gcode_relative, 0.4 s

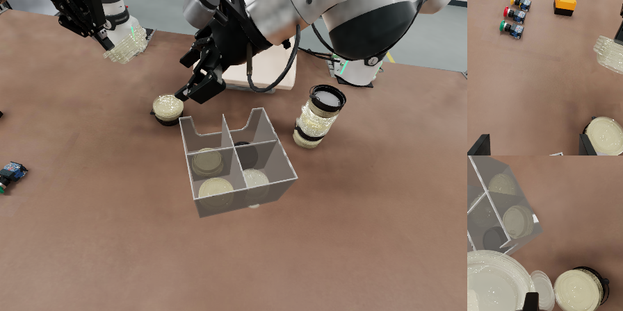R 467 -293 285, 13 54 -83, -16 -82 -56, 1. L 592 -95 312, -9 -68 -72, -97 -9 21, 76. Camera 932 5 567, -59 2 -81, -9 99 9

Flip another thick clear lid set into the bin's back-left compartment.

T1 G91 G1 X11.6 Y-4.0 Z21.6 A6.2 B-0.2 C-1.2 S0.0
T2 G91 G1 X-36.0 Y-40.1 Z50.7 A-0.9 B35.7 C20.4 S75.9
